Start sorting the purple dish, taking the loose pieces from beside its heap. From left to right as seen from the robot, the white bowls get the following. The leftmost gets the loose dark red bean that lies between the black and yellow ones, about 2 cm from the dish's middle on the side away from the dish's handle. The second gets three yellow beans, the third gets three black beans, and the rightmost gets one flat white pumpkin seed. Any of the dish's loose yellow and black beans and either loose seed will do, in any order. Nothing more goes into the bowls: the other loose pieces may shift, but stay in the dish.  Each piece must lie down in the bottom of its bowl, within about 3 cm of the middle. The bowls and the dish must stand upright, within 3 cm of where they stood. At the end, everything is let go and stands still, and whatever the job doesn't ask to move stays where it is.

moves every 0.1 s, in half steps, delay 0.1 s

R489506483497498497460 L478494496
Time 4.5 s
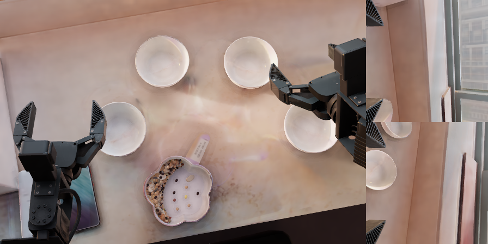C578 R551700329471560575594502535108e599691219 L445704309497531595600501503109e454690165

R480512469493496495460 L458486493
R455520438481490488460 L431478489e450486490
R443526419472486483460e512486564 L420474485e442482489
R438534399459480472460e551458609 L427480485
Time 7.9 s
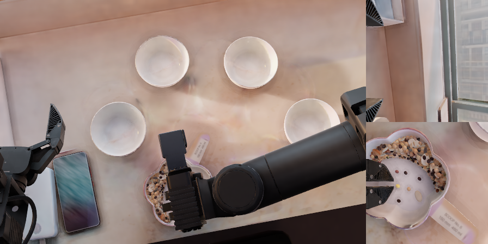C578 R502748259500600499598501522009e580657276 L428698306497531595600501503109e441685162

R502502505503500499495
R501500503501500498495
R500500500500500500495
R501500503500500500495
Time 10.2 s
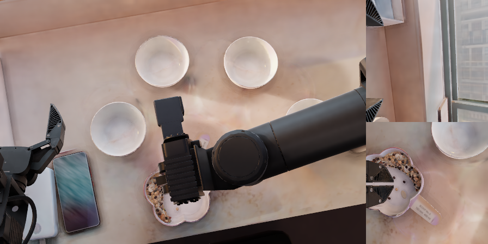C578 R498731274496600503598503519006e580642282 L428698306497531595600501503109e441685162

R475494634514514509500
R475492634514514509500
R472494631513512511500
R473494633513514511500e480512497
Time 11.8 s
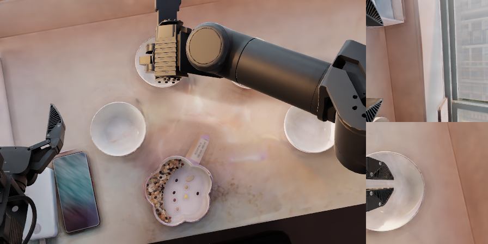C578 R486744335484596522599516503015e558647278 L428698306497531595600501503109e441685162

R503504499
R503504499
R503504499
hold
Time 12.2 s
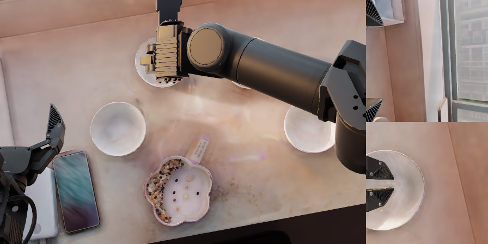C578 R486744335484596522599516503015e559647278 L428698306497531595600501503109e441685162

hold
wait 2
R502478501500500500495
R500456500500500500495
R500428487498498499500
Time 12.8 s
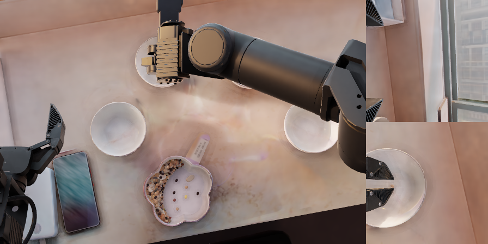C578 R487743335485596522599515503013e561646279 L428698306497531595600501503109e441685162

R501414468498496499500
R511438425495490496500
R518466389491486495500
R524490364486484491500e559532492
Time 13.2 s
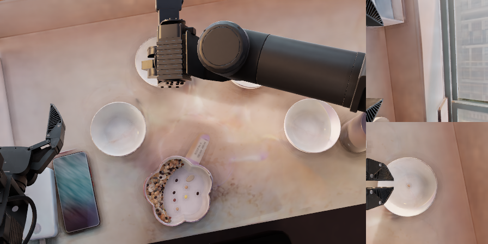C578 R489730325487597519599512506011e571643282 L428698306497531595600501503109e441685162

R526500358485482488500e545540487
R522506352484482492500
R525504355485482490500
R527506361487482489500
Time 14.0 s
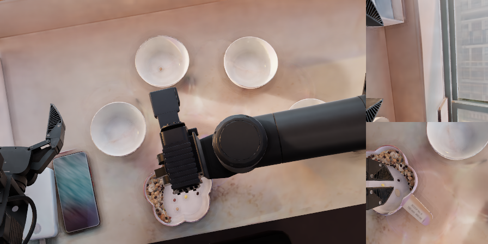C578 R500733273499600500597501525011e582651279 L428698306497531595600501503109e441685162

R504534474
R499522491
R500510494e496492505
Re496488505
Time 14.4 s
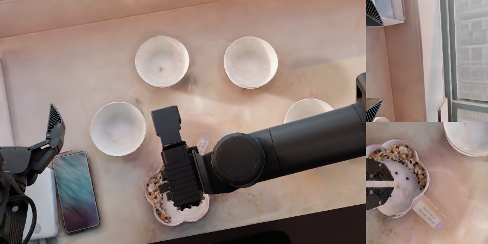C578 R501738268500600499596500527011e581652278 L428698306497531595600501503109e441685162

R499496502
R498496499
hold
hold
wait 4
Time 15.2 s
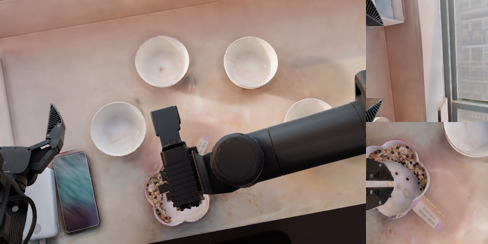C578 R501738268500600499596500527011e581651279 L428698306497531595600501503109e441685162

R500516500
R500534500
R503544499
R503546497
R503536497e491502501
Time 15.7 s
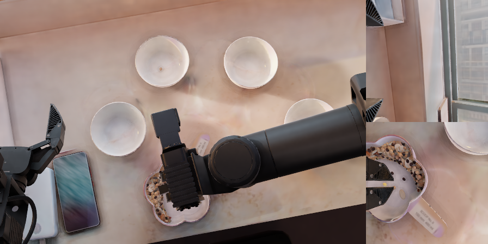C578 R501744268500600500596500527011e580652278 L428698306497531595600501503109e441685162

R503526497e491496501
R503516503
R500510504
R499506502502500501495
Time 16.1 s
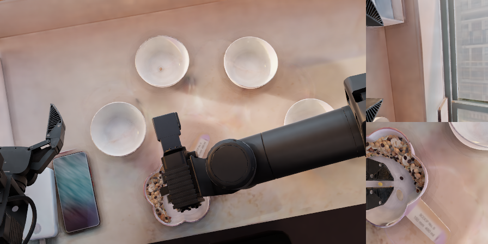C578 R501748268500600499596500527011e578653278 L428698306497531595600501503109e441685162

R500504500502500501495
R501502498500500500495
R501502498498500499495
R501502498500500500495
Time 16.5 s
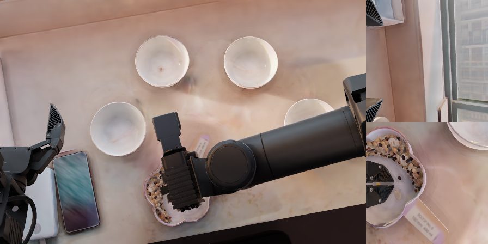C578 R501749268500600500596500527006e578653278 L428698306497531595600501503109e441685162

R500502500500502500495
R503480499500500500508
R503458499
R499432504
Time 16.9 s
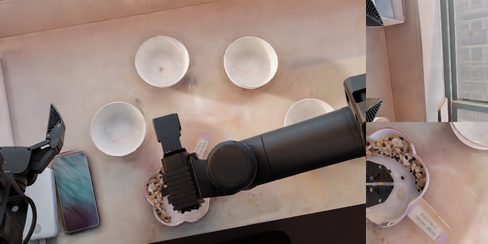C578 R501747267501600499596500528006e579652278 L428698306497531595600501503109e441685162

R496418509
R495432509
R496450509e500454517
R500474506e497464514
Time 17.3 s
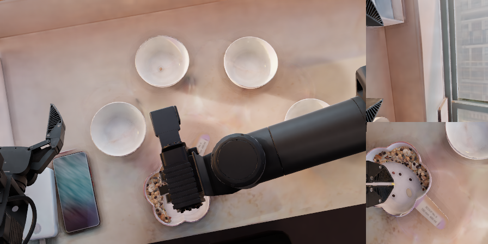C578 R501734267500600499596500527006e580647280 L428698306497531595600501503109e441685162

R500488511
R499498504
hold
hold
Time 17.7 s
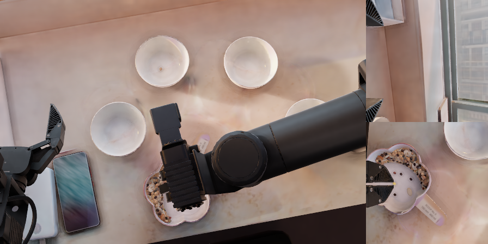C578 R501732268500600500596500527006e580644282 L428698306497531595600501503109e441685162

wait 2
R496498522501504503500
R493498542501508503500
R488496583504518506500
R481494613507524509500
R480492633511534511500
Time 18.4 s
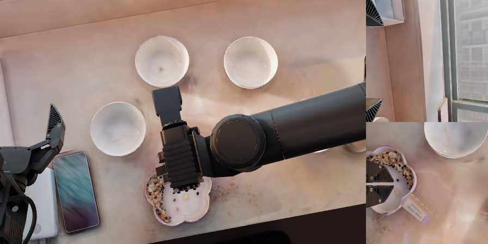C578 R498732278497600501598503520006e580642282 L428698306497531595600501503109e441685162

R477492639512540513500
R476492638511542515500
R476494638511542515500
R475496634511540515500
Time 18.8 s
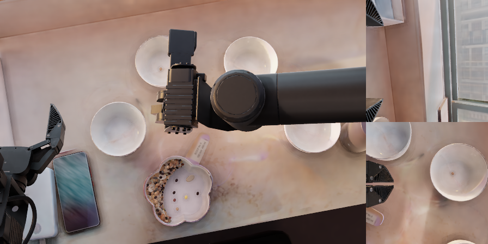C578 R494730306489599512599512493006e579642282 L428698306497531595600501503109e441685162

R478498633510536514500e465524491
R480514614507528509500e453528489
R483532596503522508500
R489556558501510503500
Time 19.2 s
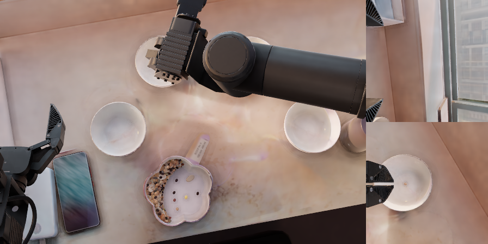C578 R489731331484596522594522473006e572645281 L428698306497531595600501503109e441685162

R497572531
R502568505
R505552498
R503526497498502499514
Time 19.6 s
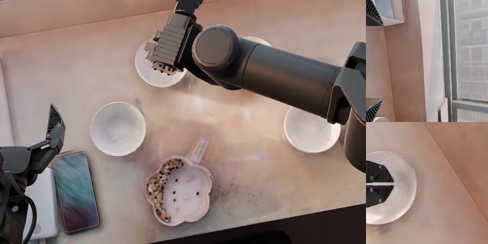C578 R487742338483596522593523470005e563649279 L428698306497531595600501503109e441685162

R503512497498500499511
R503504499500500500508
Re503510497
R501504498
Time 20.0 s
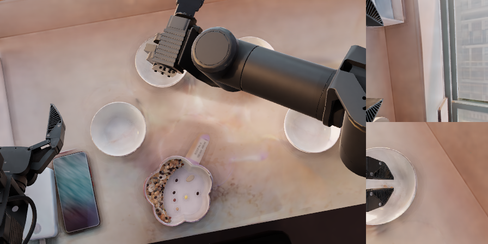C578 R488744338484596523593523470015e561650278 L428698306497531595600501503109e441685162

R502506494
R504502500
hold
hold
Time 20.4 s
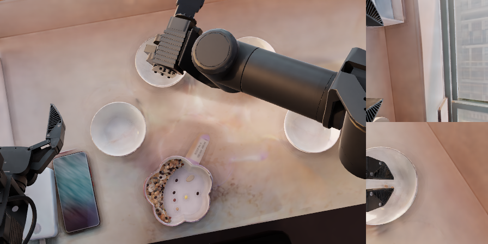C578 R488744337484596522592523469015e562651277 L428698306497531595600501503109e441685162

hold
hold
hold
R500480500500500500495
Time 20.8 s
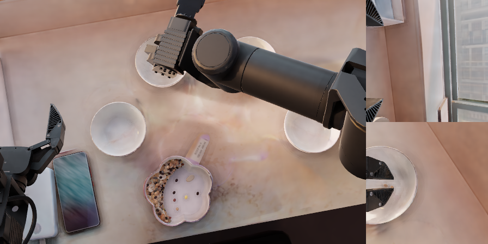C578 R488744337484596522592523469015e562650278 L428698306497531595600501503109e441685162

R500462500500500500495
R499434491500502500500
R501418479498504499500
R504436438496508500500
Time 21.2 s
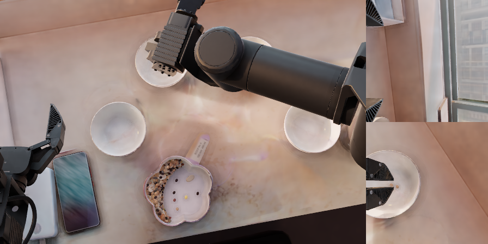C578 R489736335486597521592521468011e567649279 L428698306497531595600501503109e441685162

R510460405494514500500
R516490373488518498500e544540485
R517502365484520496500e529544481
R515508358482522496500
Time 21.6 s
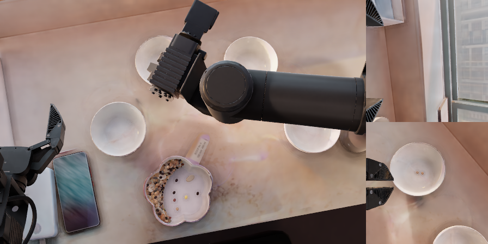C578 R492729316490598517588517456011e576651279 L428698306497531595600501503109e441685162

R517504363485522494500
R518506361484522496500
R518508361482522496500
R516510367485518494500e481510493
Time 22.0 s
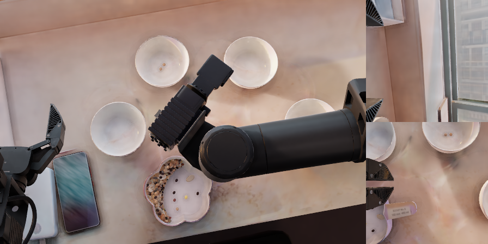C578 R497730290496600508579508439011e577658275 L428698306497531595600501503109e441685162

R513512375489514496500e474504496
R511518404493508497500
R509528424494506498500
R507536453
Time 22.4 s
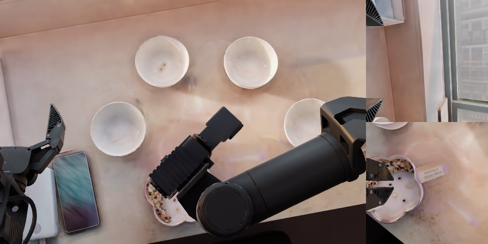C578 R500733268499600501572501430011e574661273 L428698306497531595600501503109e441685162

R502536473e490502498
R499522491e493492506
hold
R499498504
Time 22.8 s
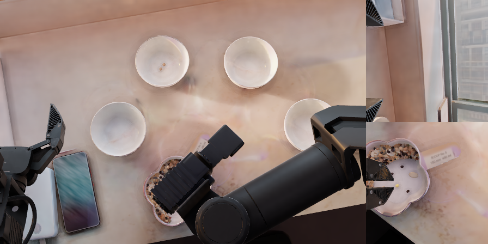C578 R501738263500600499571499430011e572662272 L428698306497531595600501503109e441685162

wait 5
R502516501
R503532503
R506542500
R509544499e502508494
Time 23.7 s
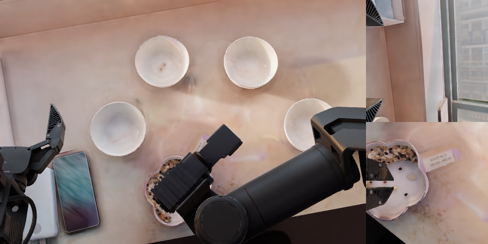C578 R500742264499600500572501430011e572663272 L428698306497531595600501503109e441685162

R507536498e500502500
R504524501
R499514502
R501512498
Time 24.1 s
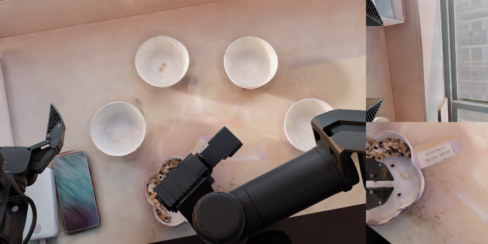C578 R501748264500600500571500430011e573664271 L428698306497531595600501503109e441685162

R501508496500498500495
R501504496500498500495
R501502496500500500495
R501500498500500500495
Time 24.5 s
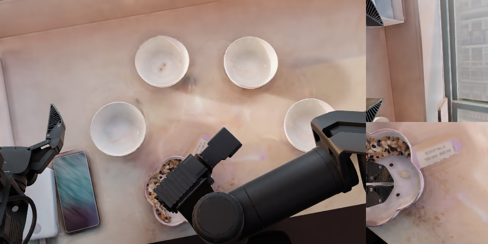C578 R501749264500600500572500430005e573665270 L428698306497531595600501503109e441685162

R501500498500500500495
R501500498500500500495
R501502498500500500508
R501480498
R500458500
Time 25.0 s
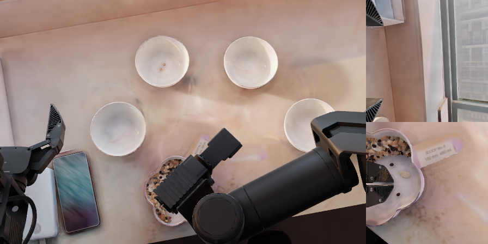C578 R501748263500600500572500430005e573664271 L428698306497531595600501503109e441685162

R498432506
R497420507
R496432511e491448531
R496450511e493454525
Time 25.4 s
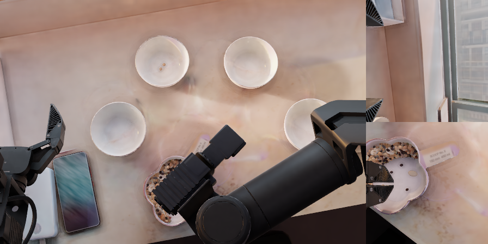C578 R502737262500600499571499430005e572659274 L428698306497531595600501503109e441685162

R496470509
R497488503
hold
hold
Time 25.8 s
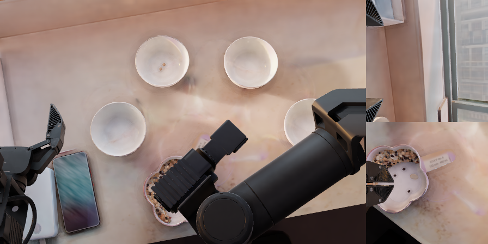C578 R501732264500600500572500430005e571654277 L428698306497531595600501503109e441685162

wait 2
R495498519
R492498538
R486496576505500504500
R483496601509498505500
R479494623512500507500
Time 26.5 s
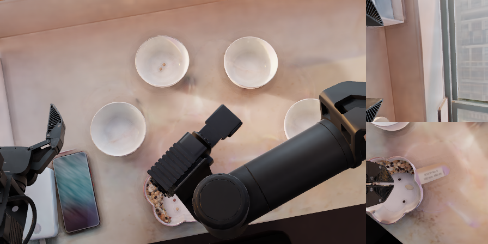C578 R499731273498600501573502432005e572653278 L428698306497531595600501503109e441685162

R477494630512498507500
R477494635514498509500
R479492635515498510500
R480494633514498508500
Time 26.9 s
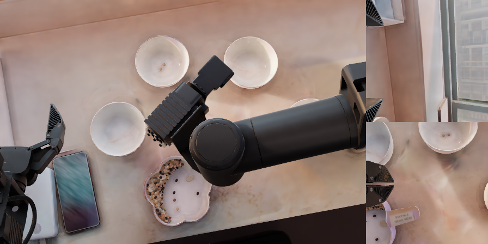C578 R493731297492599510575513435005e574650279 L428698306497531595600501503109e441685162

R480494633514498508500e489506496
R477494630514498509500e479512494
R478502620508500507500
R482520604507500505500
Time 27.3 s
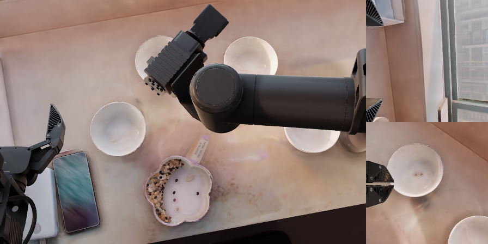C578 R489730324486597519576523439005e571649279 L428698306497531595600501503109e441685162

R485532591505500504500
R494554551
R500564523e458530476
R502560501e471532476
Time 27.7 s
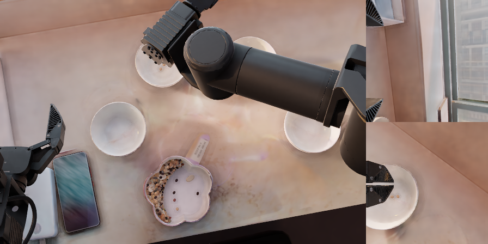C578 R486736339483596523575527440005e562650278 L428698306497531595600501503109e441685162

R502550494
R501524498500502500514
R501510498501500498511
R501504498500500500508
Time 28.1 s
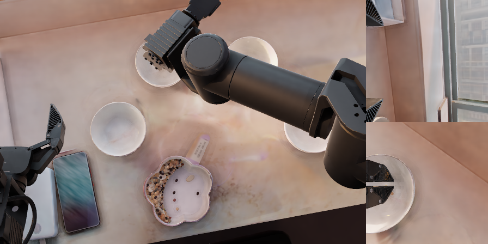C578 R486744339483596522575527440011e558654275 L428698306497531595600501503109e441685162

hold
R503504499
R504504501
hold
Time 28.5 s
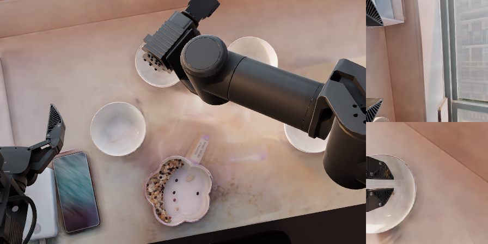C578 R485744339483596522575527440015e558654275 L428698306497531595600501503109e441685162

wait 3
R500480500500500500495
R500462500500500500495
R500434489500500500495
R500418478
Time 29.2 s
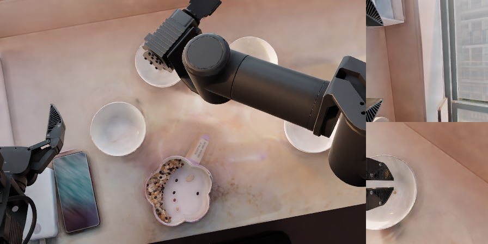C578 R486740338484596521575526439012e561653276 L428698306497531595600501503109e441685162

R501436441497500497500
R506460406493502495500
R506486376489502494500
R512502368488502493500
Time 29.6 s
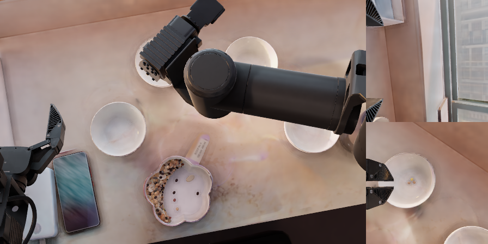C578 R488729324487597518574522436010e569652278 L428698306497531595600501503109e441685162

R511508363486502492500
R513506364486502491500
R511506363486502491500
R509506362486502492500
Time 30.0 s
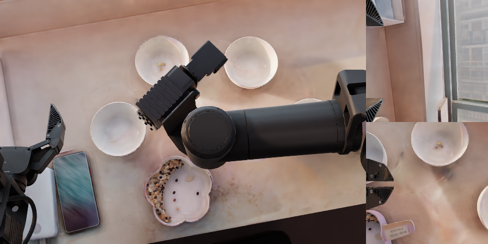C578 R491730298494599509572511432010e571656276 L428698306497531595600501503109e441685162

R509508369488500493500
R509510375489500494500e478502496
R508522400493500495500e478500496
R505528425497498497500
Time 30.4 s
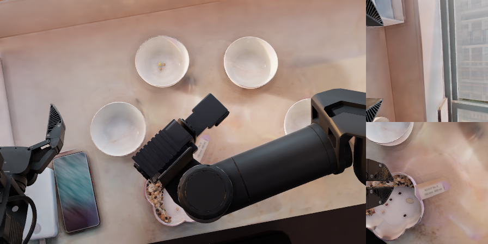C578 R493732273499600501571502430010e568658274 L428698306497531595600501503109e441685162

R505532457
R501534475
R499520491e496496500
R500508494e493490506
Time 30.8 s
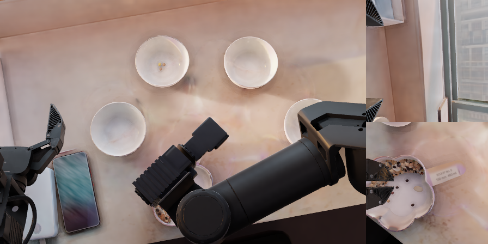C578 R494738265500600500571500430010e566661273 L428698306497531595600501503109e441685162

R497496503
R497496501
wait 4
R504516501
R507532505
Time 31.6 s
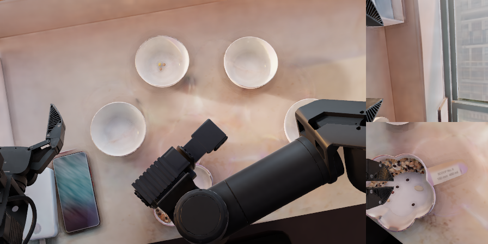C578 R494738265499600500572501430010e566660273 L428698306497531595600501503109e441685162

R511544504
R512546502
R508538501
R507528498
